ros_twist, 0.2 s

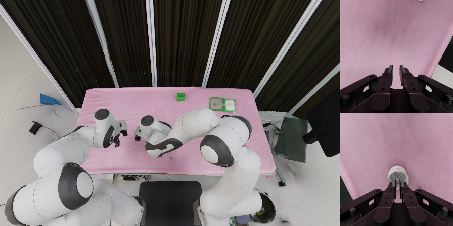R 359 116 78, 0 -1 -100, 95 -30 0, 7. L 359 324 139, 0 0 -100, -94 -35 0, 14. Camera -104 24 1199, 54 -2 -84, -1 -100 2

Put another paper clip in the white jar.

right_twist: {linear: {x: -0.001, y: 0.007, z: -0.030}, angular: {x: 0.00, y: 0.00, z: 0.00}}
right_gripper: {position: 0.000}
left_twist: {linear: {x: 0.000, y: 0.000, z: 0.000}, angular: {x: 0.00, y: 0.00, z: 0.00}}
left_gripper: {position: 0.014}
